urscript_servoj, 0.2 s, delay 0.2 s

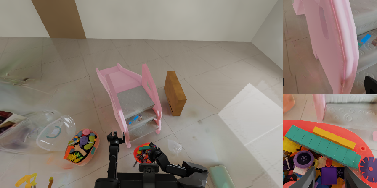R joints -25 30 72 -132 -16 -45 71, 301 -42 472, 58 40 -71, 56 -83 -1, 37. L joints -1 -6 3 112 4 1 -42, 449 238 467, 93 2 -36, 1 -100 -3, 99. Camera -53 45 1550, 67 -1 -75, 0 -100 1
servoj([-0.4305, 0.5210, 1.2503, -2.3082, -0.2756, -0.7833, 1.2432]) # right
rq_move(160) # right
servoj([-0.0211, -0.1013, 0.0453, 1.9595, 0.0739, 0.0125, -0.7401]) # left
rq_move(2) # left

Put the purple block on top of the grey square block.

servoj([-0.4237, 0.5238, 1.2537, -2.3019, -0.2826, -0.7852, 1.2355]) # right
rq_move(161) # right
